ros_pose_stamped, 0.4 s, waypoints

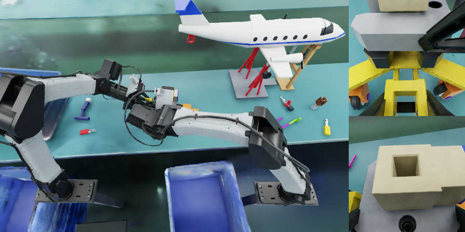R 300 37 126, 85 -7 -52, -10 -99 -2, 82. L 332 116 89, -6 -86 -50, -100 7 0, 32. Camera -85 -3 714, 49 1 -87, 1 -100 -1
right_pose: {position: {x: 0.2999, y: 0.0370, z: 0.1263}, orientation: {x: 0.870, y: -0.049, z: 0.491, w: 0.014}}
right_gripper: {position: 0.0821}
left_pose: {position: {x: 0.3318, y: 0.1160, z: 0.0895}, orientation: {x: 0.592, y: -0.635, z: 0.338, w: 0.365}}
left_gripper: {position: 0.0320}

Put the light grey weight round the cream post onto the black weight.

right_pose: {position: {x: 0.2965, y: 0.0348, z: 0.1166}, orientation: {x: 0.872, y: -0.045, z: 0.488, w: 0.019}}
right_gripper: {position: 0.0703}
left_pose: {position: {x: 0.3297, y: 0.1146, z: 0.0901}, orientation: {x: 0.592, y: -0.633, z: 0.342, w: 0.364}}
left_gripper: {position: 0.0200}
